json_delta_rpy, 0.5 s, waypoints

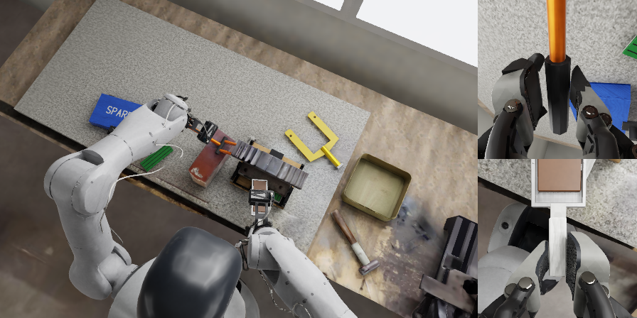R 298 -73 173, 30 21 -93, 41 -91 -7, 15. L 497 310 118, 29 12 -95, -96 8 -28, 21. Camera 156 -79 1262, 26 14 -96, 46 -89 0

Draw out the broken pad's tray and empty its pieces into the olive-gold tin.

{"right": {"position": {"x": 50.4, "y": -145.2, "z": -4.5}, "rotation": {"roll": -7.5, "pitch": 0.3, "yaw": 14.1}, "grip": 0.00}, "left": {"position": {"x": -2.8, "y": -8.6, "z": 12.6}, "rotation": {"roll": 6.4, "pitch": 0.6, "yaw": -0.2}, "grip": 0.00}}
